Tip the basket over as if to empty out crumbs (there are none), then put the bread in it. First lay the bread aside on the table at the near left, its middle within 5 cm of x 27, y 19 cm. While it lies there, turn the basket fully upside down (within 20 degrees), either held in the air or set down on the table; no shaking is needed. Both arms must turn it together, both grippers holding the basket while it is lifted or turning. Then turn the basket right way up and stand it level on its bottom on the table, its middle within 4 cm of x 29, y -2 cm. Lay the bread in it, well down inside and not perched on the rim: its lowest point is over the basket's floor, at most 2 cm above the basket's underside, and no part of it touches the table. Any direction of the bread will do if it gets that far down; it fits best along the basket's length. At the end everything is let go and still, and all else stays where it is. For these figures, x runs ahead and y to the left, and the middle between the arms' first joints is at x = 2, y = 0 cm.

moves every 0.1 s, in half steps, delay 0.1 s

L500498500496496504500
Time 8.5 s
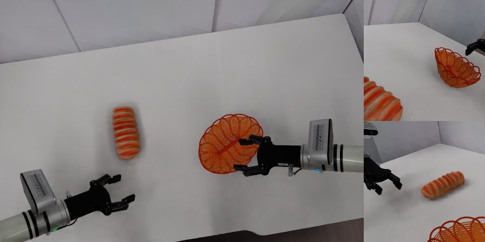C571 R535706301411544513524520595062e587650246 L468712282580544542558466425061e439651219

L500498502494492506500
L504498502485484511500
L504496506477476516500
L509492517477474520500
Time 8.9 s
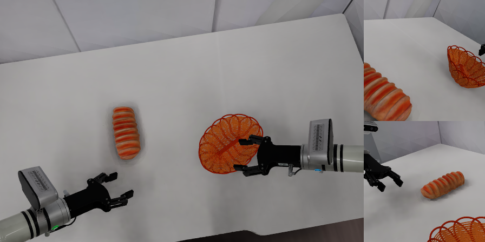C571 R535706301411544513524520595062e587650246 L467711284572553545567464435061e445654215

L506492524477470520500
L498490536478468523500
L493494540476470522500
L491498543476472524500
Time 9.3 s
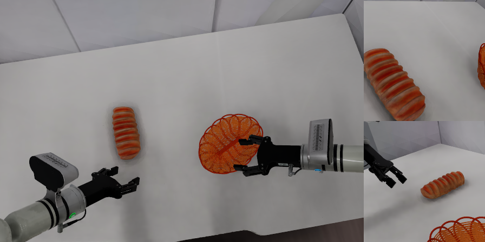C571 R535706301411544513524520595062e587650246 L468710290553571546584464458061e450656206

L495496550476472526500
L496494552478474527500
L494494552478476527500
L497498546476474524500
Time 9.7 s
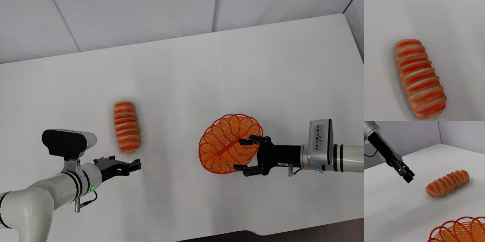C571 R535706301411544513524520595062e587650246 L467710299531586541595473485061e449654215

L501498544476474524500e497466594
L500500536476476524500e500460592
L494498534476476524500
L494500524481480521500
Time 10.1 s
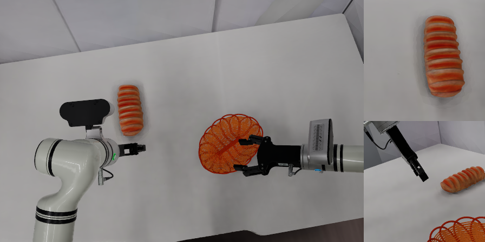C571 R535706301411544513524520595062e587650246 L467711305510596527599487509061e450648232

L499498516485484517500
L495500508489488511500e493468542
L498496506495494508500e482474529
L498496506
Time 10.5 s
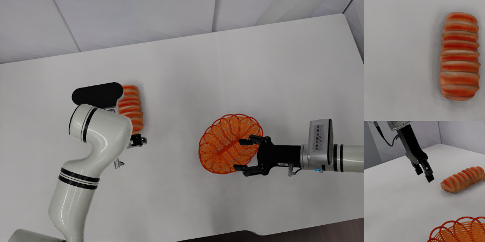C571 R535706301411544513524520595062e587650246 L467712307497598517598499521061e453641243

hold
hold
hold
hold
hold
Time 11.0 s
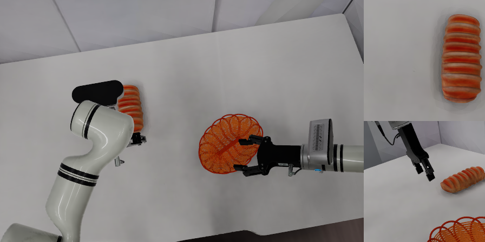C571 R535706301411544513524520595062e587650246 L467711308496598517598500521061e452640245

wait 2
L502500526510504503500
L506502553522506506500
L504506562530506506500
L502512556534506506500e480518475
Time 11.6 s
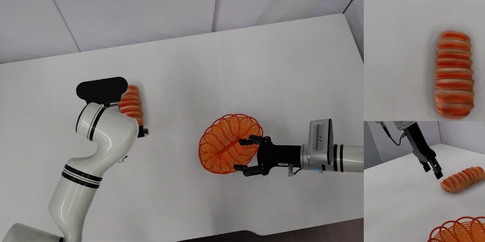C571 R535706301411544513524520595062e587650246 L468711315496596527598499518061e452640244

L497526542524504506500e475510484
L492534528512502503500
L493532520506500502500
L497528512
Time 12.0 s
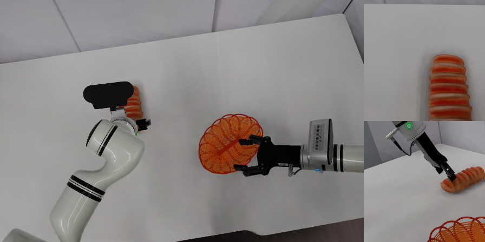C571 R535706301411544513524520595062e587650246 L468716323494591541599499516061e449642242

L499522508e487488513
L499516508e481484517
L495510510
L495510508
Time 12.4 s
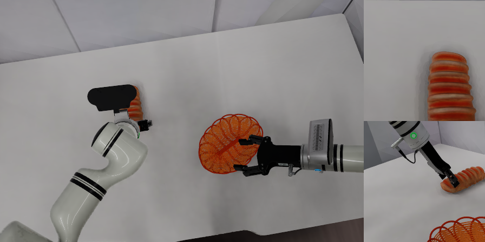C571 R535706301411544513524520595062e587650246 L468721325493591542599500516061e448640244

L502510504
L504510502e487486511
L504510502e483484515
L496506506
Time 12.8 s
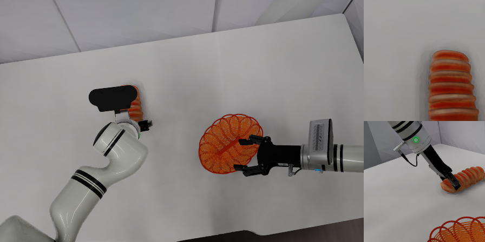C571 R535706301411544513524520595062e587650246 L468723325493591542599500516061e448639245

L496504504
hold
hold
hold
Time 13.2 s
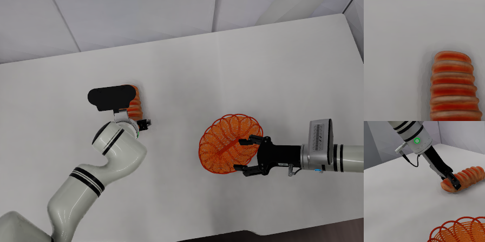C571 R535706301411544513524520595062e587650246 L468724326493591542599500516061e447638246

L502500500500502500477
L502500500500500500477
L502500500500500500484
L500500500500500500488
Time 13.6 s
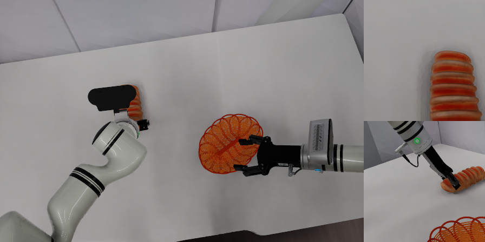C571 R535706301411544513524520595062e587650246 L468724326493591542599500516051e447638246

L500500500500500500488
L500500500500500500488
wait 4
L498488494
L497476490
L483466461500508500490
L471460430500516502490e411508454
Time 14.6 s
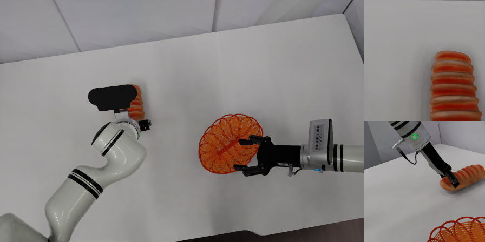C571 R535706301411544513524520595062e587650246 L469720324495590542599499513051e443638244

L455474395498520502490e395510429
L450482376498522502490
L447494366498520502490
L451500366498520502490
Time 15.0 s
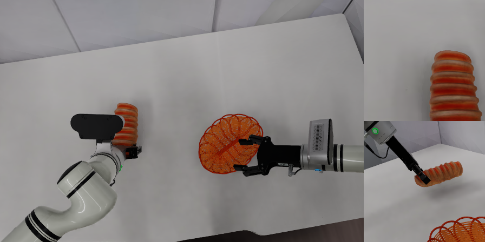C571 R535706301411544513524520595062e587650246 L464713304502590543600499497051e426640229

L449508370498518502490
L451510374498518502490e447484366
L456516385498518502490e461478371
L461520393500516500490
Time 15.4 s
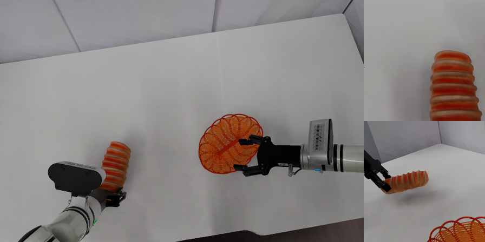C571 R535706301411544513524520595062e587650246 L457714279509590542598499481051e413638206

L468524412500518502490
L469526424500518502490
L480526448500512502490
L481532459498506502490e507490454
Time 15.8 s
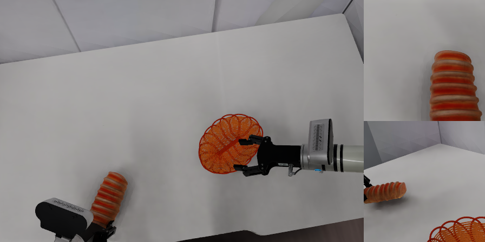C571 R535706301411544513524520595062e587650246 L452719262514590541595500468051e408631189

L491524479e514504469
L497518488
L502508496
L502504496
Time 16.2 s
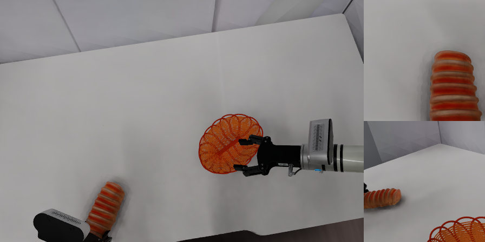C571 R535706301411544513524520595062e587650246 L450723258514591540594500466051e409631184

L502500498
hold
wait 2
R500500500500500500474 L502500498500500500514
R500500500500500500474 L502500498500500500511
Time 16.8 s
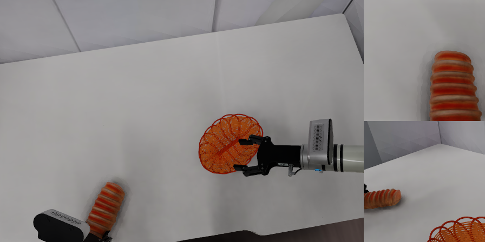C571 R535706301411544513524520595058e587650246 L450723258514591540594500466052e409631184

R500500500500500500483 L502500498500500500509
hold
hold
hold
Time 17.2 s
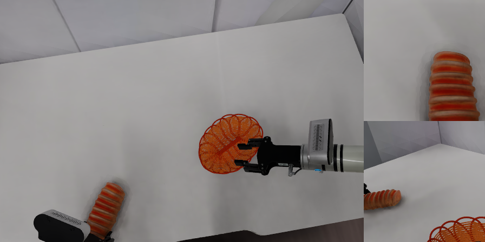C571 R535706301411544513524520595037e587650246 L451723258514591540594500466060e409631184

hold
R500498500496506500500 L498488498
R502496500492510501500 L498476496
R506496498482520503500 L506454502498498496500
R512494501474530504500 L518440507497496492500
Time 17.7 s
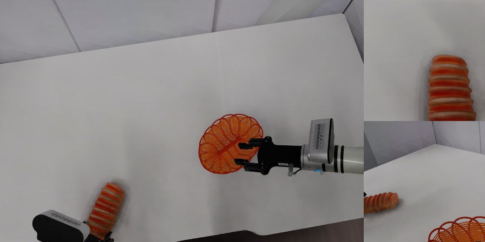C571 R535705302412544516530525592037e585651243 L451720258515591540594500466060e408630184

R520496499472534504500 L540438525493490483500e490502533
R526498498470536506500 L554448534490486475500e495512550
R536500500470536504500e499512454 L579458550488486467500
R538502501470536504500e503508456 L586468560488486467500
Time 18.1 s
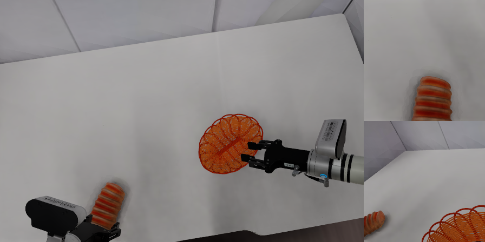C571 R540704302416547528549544575037e582654235 L459709263523590536596485475060e407630191

R546504505472538504500 L595478571488486469500
R546508507472536504500 L603484573488486469500e548552582
R544510507470536504500 L609490576490486467500e561554572
R541510509470536504500 L613498574488486465500
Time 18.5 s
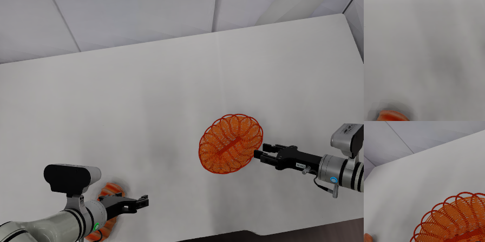C571 R549705304423551538564560548037e582655229 L476705277538587533593464488060e412638207

R537512509470536502500e504502472 L607502572488486465500
R533514510470536502500e506502472 L601502571490484465500
R529514510472536502500 L588508558488484467500
R523518510472536502500 L577508549488486469500
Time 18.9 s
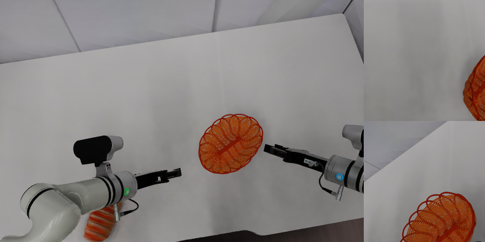C571 R556707306433559545571569514037e582656225 L495708291553579531583444502060e424644218

R505514508476528502500 L556506534492488473500e541516517
R501512508482524503500e503500484 L541504523494490476500e530512506
R495506508490514501500e513498481 L523504512493492483500
R506506502492510499500 L514500507495494490500
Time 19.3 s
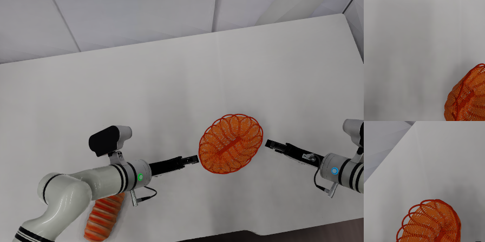C571 R556710307440565547569571489037e580656223 L504710297563572531572432512060e431647222

R508504503496506498500 L510494507500498494500
L504496504
L502496502
hold
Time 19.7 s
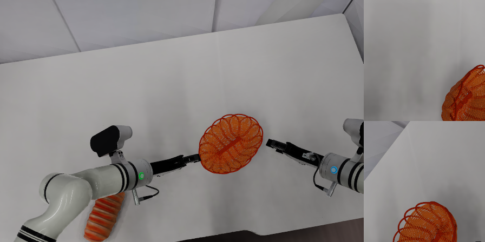C571 R557710308442567547569571485037e580656222 L505710297564570531570430513060e431647222

L502496502
L502496502
hold
hold
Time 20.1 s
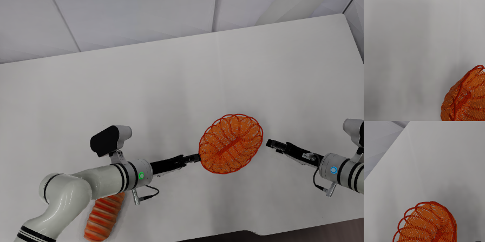C571 R557711308443567547569570485037e580656222 L505710297565570531570429514060e432647222

hold
R487516511 L515518509500498500476
R476530522 L529532516500498500476
R468532522 L533534514500502500484
R481516515e522496502 L520518507
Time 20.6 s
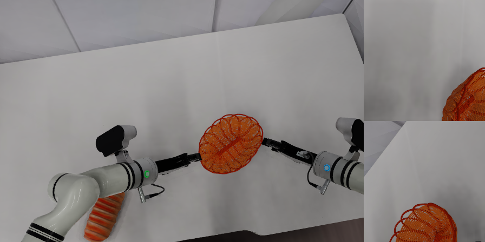C571 R555715310443567548570570485037e579656223 L508714299565569532569429515039e434648224

R485512511e530496496 L518512505e501492520
R499516512 L518514507e500490522
R495518512 L513516509
R489510511 L511514509
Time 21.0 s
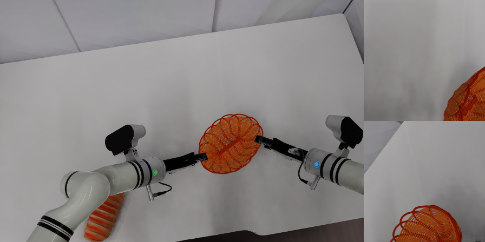C571 R552718313443567548569570485037e582656223 L512717301565569532569429515038e436647227

R489508509e526494502 L514510503
R489508507e532494500 L512508503
R504508506 L510506505e497490518
R506508506 L510506505e495488520
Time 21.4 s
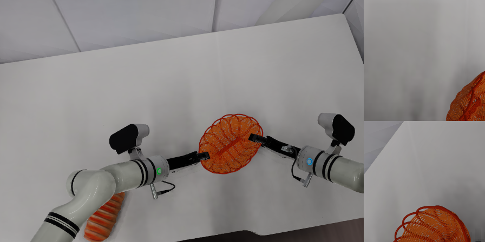C571 R549719314442566547569571485037e585655224 L514719301565569531569429515038e438647229

R496508504 L504506506
R494506506e524494504 L504508504
R496502504e524494502 L504506500
R510502503 L504502498
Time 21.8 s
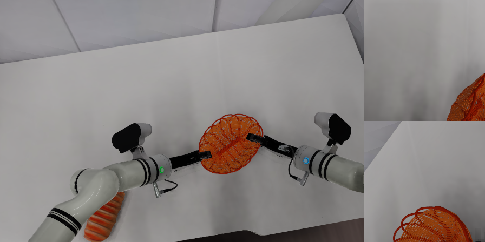C571 R547721315442566547569571486037e587655225 L515721302565569532569429515038e438646231

R510502501
R504502500
hold
hold
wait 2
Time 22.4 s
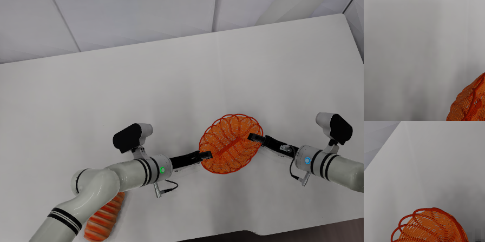C571 R548721315443567547569570485037e588654225 L515721302565569532569429515038e438646231

hold
R500498500500500500494 L500500500500500500494
R500498500500500500494 L500500500500500500494
R500498500500500500488 L500500500500500500488
R500500500500500500488 L500500500500500500488
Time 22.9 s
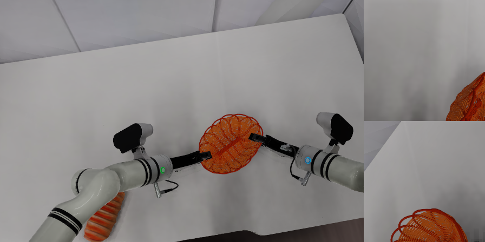C571 R549721315443567548569570485030e588654225 L515721302565569531569429514031e438646231

R500500500500498500488 L500500500500500500488
R500500500500498500488 L500500500500500500488
R500500500500500500489 L500500500500500500489
R498500500500500500491 L500500500500500500491
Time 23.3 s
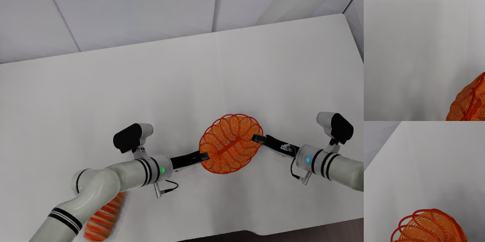C571 R549721315442567547570570485013e588654225 L515721302565569531569429514014e438646231

R498500500500500502494 L500500500500500500493
R498500500500500502494 L500500500500500500494
R498500500500500500495 L500500500500500500495
R498500500500500500495 L500500500500500500495
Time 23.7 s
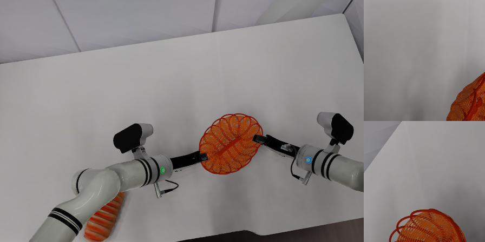C571 R549721315442566547569571485010e588654225 L515721302565569531569429514011e438646231

R498500500500500500504 L500500500500500500504
hold
hold
hold
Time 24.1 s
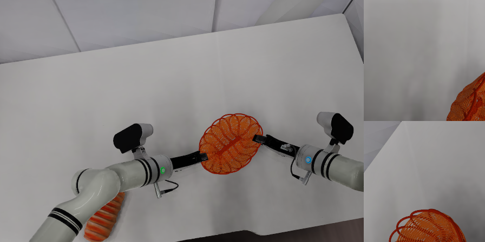C571 R549721315442567547569571485009e588654225 L515721302565569531569429514011e438646231

R498490504504500500500 L498490506504500502500
R495478510508500501500 L495478512506500502500
R488454529518498503500 L488458531520500501500
R481440543528498504500e513496493 L483446545530498504500
R476424556538498507500e511498493 L476434558538496505500
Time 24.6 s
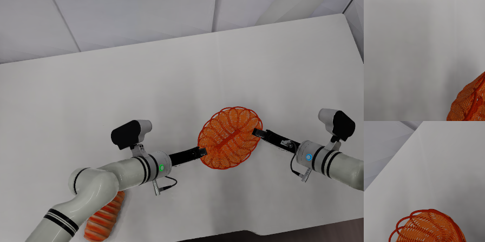C571 R547714320441561553569572493009e588655224 L514715306564568537570429508011e436646230

R478416559542498507500 L476426562544498505500e471496484
R476410556542498507500 L474418562546496505500e475498480
R472406552542498507500 L472414562546496505500
R473402548542498507500e496500504 L472410558546496505500
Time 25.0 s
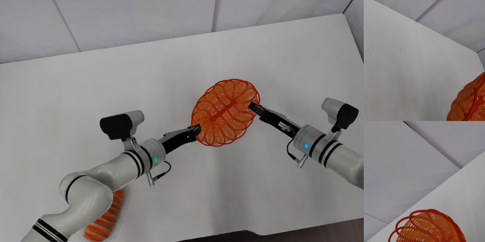C571 R543697332438540568566573516009e587655223 L510700318560556557573433488011e431645226

R473398542541498509500e499500508 L472406554546496503500
R478396535542498507500 L475404544546498503500
R476394528542498507500 L475402540546498503500
R477392520542498507500 L476398534546496505500e489502481
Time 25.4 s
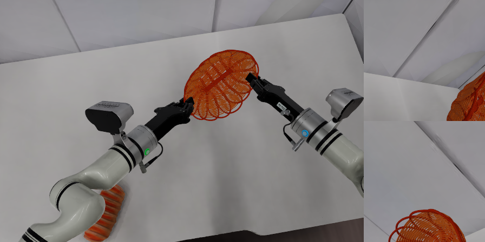C571 R538675340436515576563567540009e585655225 L505682328558537572575442469011e428645223

R477392516542498507500e491500515 L476396528546496505500e489500485
R477392508542498507500e497500514 L477396520544498503500
R480392501542496507500 L479394513544498503500
R482390493544496507500 L481392507546498503500
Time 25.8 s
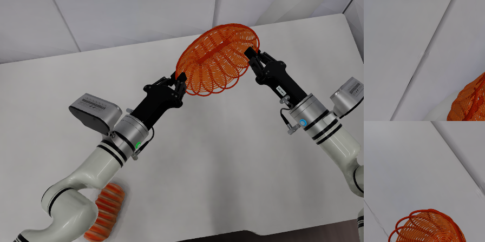C571 R534653343436489576560553559009e581656227 L501662333556514582578457454011e424644221

R483392487544498505500 L482394501546498503500
R483394479542498505500 L482396495546500503500
R486396475544498505500e501496518 L485394489546500503500e477478512
R486400467544498505500e507496519 L485396483548500505500
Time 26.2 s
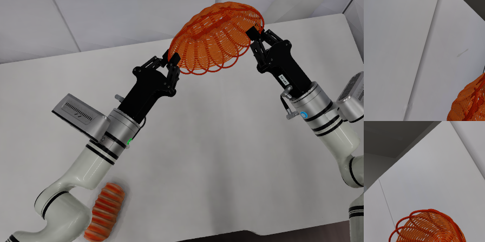C571 R531631340436463567558534574009e577656231 L498641333555489583579476444011e421641221

R489406463542498505500 L488402477544500503500
R489410455542498505500 L490406469546500505500
R489414449544500505500 L490408465546500503500
R490420443544500505500e507494521 L491414459546502503500
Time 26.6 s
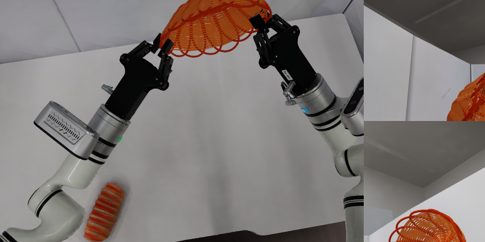C571 R529611331437442552557511581009e577655235 L495622328556466576580497440011e418639223

R490426441544498505500e514492523 L491418453546502505500
R494434437542498503500 L496426448546502505500
R493440433544500503500 L496430446548502505500
R495448429544500503500 L496436442548502505500
